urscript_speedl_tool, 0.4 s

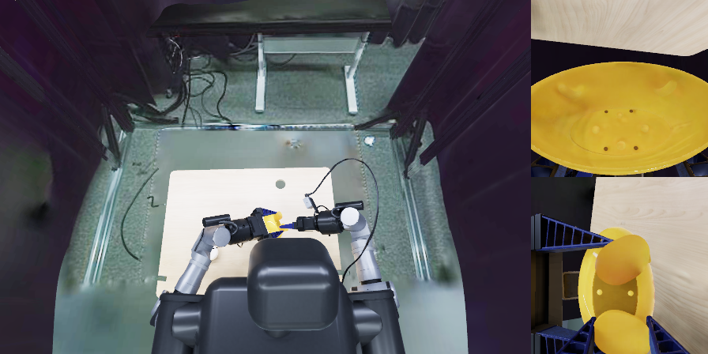R 53 1183 285, -87 48 11, 49 85 19, 41. L 30 1179 302, 79 54 30, -35 0 94, 78. Camera 1365, -2 92 39, 100 2 0

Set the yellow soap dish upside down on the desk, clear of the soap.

speedl(in_tool([0.000, -0.003, 0.000, 0.01, -0.01, 0.01]), a=5) # right
rq_move(170) # right
speedl(in_tool([0.002, 0.001, 0.001, 0.00, 0.01, 0.00]), a=5) # left
rq_move(0) # left
